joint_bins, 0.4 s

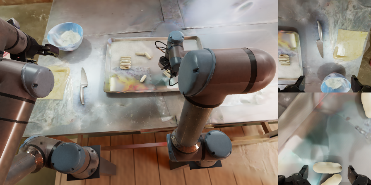R joints 87 -74 120 -136 -90 51, 495 -203 29, 1 0 -100, 80 60 1, 78. L joints 72 -126 113 -102 -81 -14, 373 371 405, 46 2 -89, 1 100 3, 87. Camera -108 19 927, 47 -3 -88, -8 -100 -1

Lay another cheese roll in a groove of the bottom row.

128 128 128 128 128 128 227 128 128 128 128 128 128 255
